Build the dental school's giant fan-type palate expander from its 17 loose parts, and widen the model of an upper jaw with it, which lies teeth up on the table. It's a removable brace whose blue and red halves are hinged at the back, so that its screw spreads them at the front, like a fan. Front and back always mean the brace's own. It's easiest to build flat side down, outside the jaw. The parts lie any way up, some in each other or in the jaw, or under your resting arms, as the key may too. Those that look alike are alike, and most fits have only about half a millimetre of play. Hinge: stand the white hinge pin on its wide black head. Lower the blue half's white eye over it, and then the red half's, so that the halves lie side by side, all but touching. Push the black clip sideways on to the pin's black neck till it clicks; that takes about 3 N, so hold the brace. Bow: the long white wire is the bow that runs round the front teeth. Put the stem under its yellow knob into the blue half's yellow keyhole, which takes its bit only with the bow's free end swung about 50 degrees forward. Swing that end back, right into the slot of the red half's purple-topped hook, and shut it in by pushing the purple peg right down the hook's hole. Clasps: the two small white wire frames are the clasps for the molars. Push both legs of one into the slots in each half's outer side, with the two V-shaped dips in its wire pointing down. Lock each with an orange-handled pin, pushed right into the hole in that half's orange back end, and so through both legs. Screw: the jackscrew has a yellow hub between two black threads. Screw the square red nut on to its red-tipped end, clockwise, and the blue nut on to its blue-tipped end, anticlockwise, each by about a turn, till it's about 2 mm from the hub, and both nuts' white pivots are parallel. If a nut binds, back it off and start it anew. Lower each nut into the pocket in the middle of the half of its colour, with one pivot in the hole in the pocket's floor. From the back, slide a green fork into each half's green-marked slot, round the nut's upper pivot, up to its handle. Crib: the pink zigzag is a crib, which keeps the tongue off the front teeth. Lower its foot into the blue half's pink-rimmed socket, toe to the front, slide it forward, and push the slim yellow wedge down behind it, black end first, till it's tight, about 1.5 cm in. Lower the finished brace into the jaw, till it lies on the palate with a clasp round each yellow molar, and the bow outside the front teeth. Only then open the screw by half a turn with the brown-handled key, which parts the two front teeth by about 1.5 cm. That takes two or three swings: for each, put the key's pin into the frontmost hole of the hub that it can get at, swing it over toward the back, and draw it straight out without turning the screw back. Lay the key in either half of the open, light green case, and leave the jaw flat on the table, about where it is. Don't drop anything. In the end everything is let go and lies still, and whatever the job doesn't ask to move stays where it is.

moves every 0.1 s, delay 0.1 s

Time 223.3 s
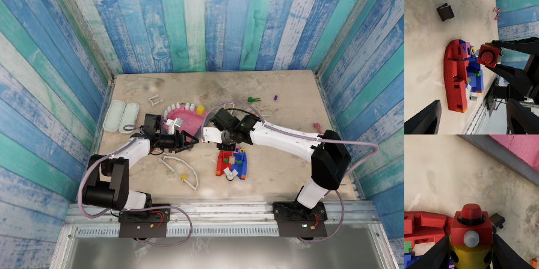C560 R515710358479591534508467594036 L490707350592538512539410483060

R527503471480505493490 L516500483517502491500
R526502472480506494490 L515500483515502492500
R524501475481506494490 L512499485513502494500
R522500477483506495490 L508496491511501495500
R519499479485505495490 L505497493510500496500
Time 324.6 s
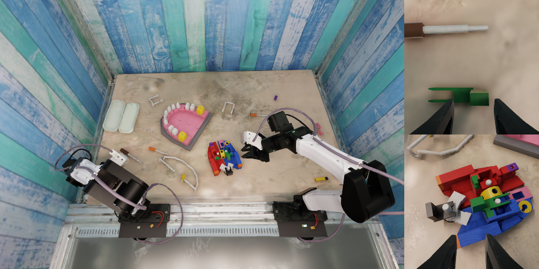C560 R535709343428570504506501600025 L411727329525587543583503445037

L505510501499500497500
L508511501499501497500
L507509500499500497500
L504507500
L502505500
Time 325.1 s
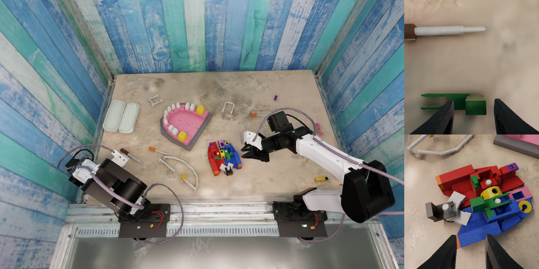C560 R535709343428570504506501600025 L413729329526586543583502444037

L503505500
L503505500
L503505499
L503504499
L502502500
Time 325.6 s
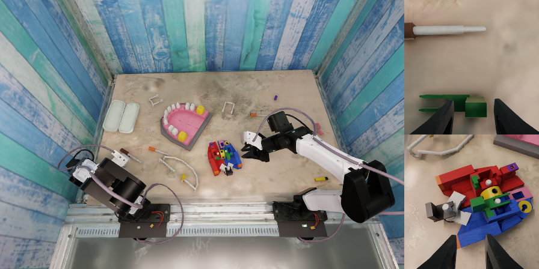C560 R535709343428570504506501600025 L413730329528586542583501444037

hold
hold
hold
L500500500499501500492
L500500499499501500492
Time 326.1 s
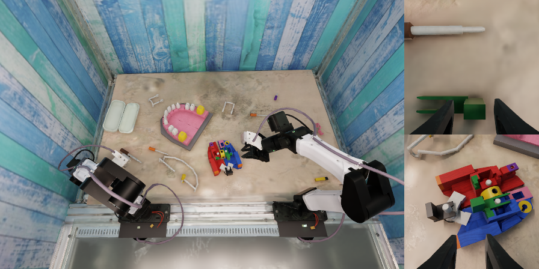C560 R535709343428570504506501600025 L413730330528586542583500444033

L500500499500500500484
L499500499500500501484
L499499499500500501485
L499499500500500501488
L499499500500500501493
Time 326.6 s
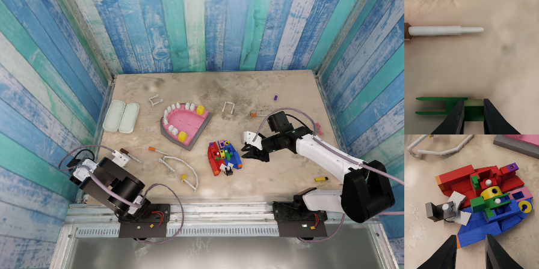C560 R535709343428570504506501600025 L414730330528586542583500444017

L499499500500500501493
L499499500500500501493
hold
hold
hold
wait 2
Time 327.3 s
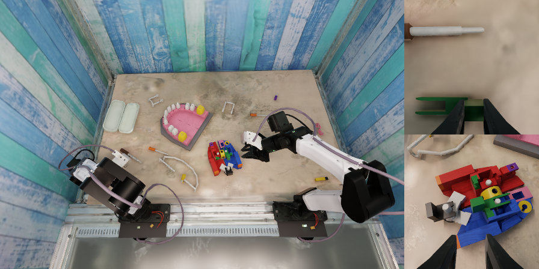C560 R535709343428570504506501600025 L413730330528586542583500444017

hold
hold
R500501498494502501534 L503491496498499498490
R501502497489504502534 L506482493496498496490
R502502496482507503518 L515472498493500497490
R502504493476508504500 L522465503491502498490
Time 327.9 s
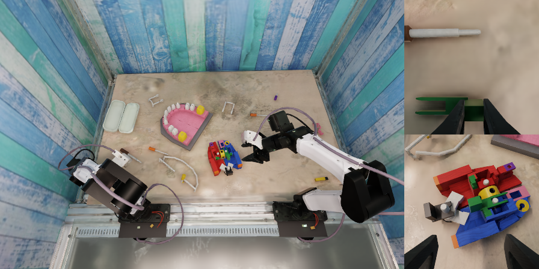C560 R535708344428569505509503600059 L414727329528587541583499445017

R501505490477506503500 L520473503492502499490
R501505488477506503500 L525480504491501499490
R501504488477506504500 L530486505490502500490
R501504489477506504500 L531485510491504502490
R501504489476506504500 L530484512494503503490
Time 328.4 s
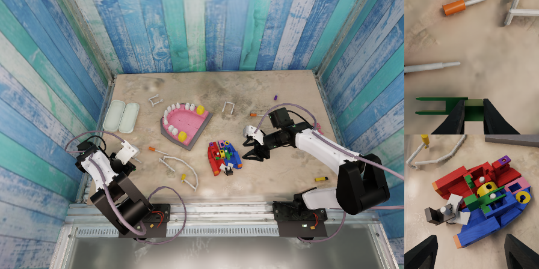C560 R536709346426567500518520596059 L427718334531590532576497435017

R501504488476506504500 L529485514496501504490
R501503488476506505500 L530486514497501505490
R501503488475507505500 L532486516499502505490
R501503488475507505500 L530485519501501505490
R500502489475507505500 L531486521502501505490
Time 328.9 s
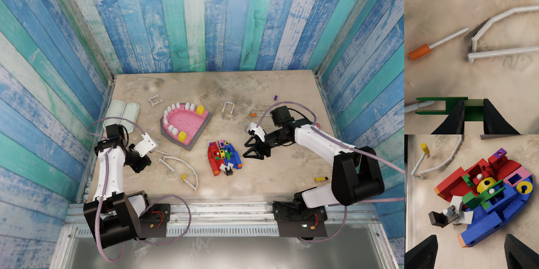C560 R538710347424564495525537589059 L443715337532592523567495426017

R500502489475507505500 L532486521504500504490
R500502489475507505500 L534486523506500503490
R501502489475507505500 L535488523506500503490
R500501488479505504500 L523489523506498502490
R500501488479505505500 L525490523507498501490
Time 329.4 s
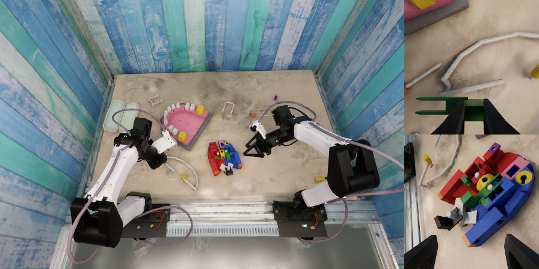C560 R539711348421561491531553579059 L459712339531593519559496419017

R500501489478506505500 L529490522508499501490
R500502490476507505500 L540489521509503500490
R500501490479505505500 L530489521508501500490
R499500489479505505500 L530489522509500499490
R500500490479505505500 L535489520509500499490
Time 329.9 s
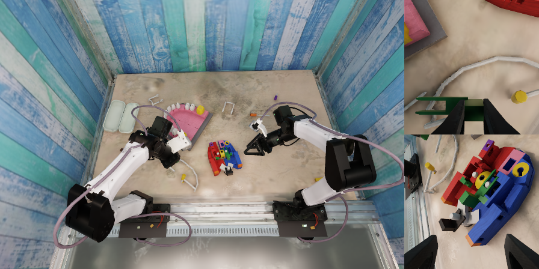C560 R540711348419557489535563569059 L470712340531593519555498417017

R500501490477506505500 L545490518509503498490
R501502491479506505500 L549490516509503497490
R500502490481505505500 L549490516510502495490
R500501490483504504500 L550489515510501494490
R499501489485502504500 L537489517509499495490
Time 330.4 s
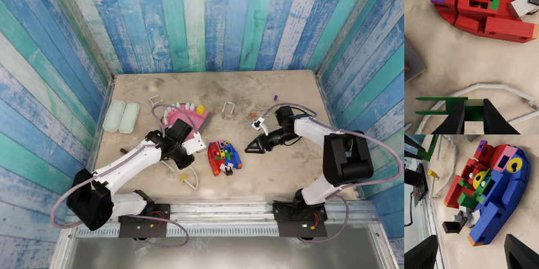C560 R541712349417554488537571560059 L487712337534592517546499411017

R498501488486501503500 L539489516509499494490
R498500488487501503500 L543489512508501493490
R498499488488501503500 L551490508508503492490
R498499488488501503500 L542490510508501493490
R498500490490501503500 L542490509508501492490
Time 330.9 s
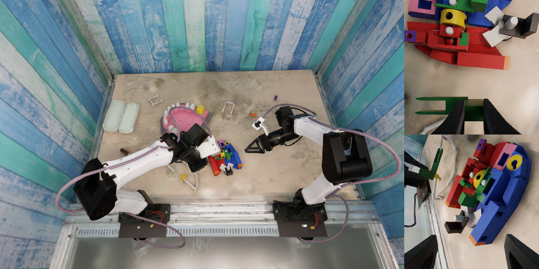C560 R540712349416552486537575555059 L499713334538591516540499408017

R499500492492500502500 L543490506507501492490
R500500495495500501500 L547491504507502491490
R500500497 L542490505507502492490
L537491507507501492490
L534490509507500492490
